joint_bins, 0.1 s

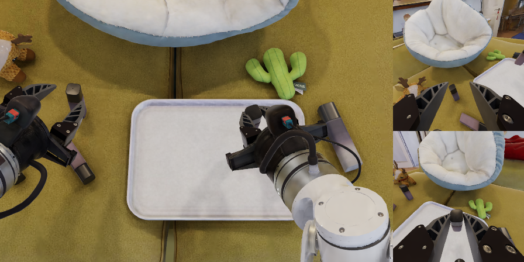R joints -101 -90 102 -116 -19 40 39, 504 -191 132, 82 25 -52, 30 -95 3, 26. L joints 95 -93 -94 -113 33 30 -49, 530 96 168, 78 -42 -46, -55 -81 -20, 44. Camera 117 -82 895, 44 -2 -90, -5 -100 0

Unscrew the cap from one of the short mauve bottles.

125 128 126 128 130 119 130 33 135 128 131 122 129 124 129 128
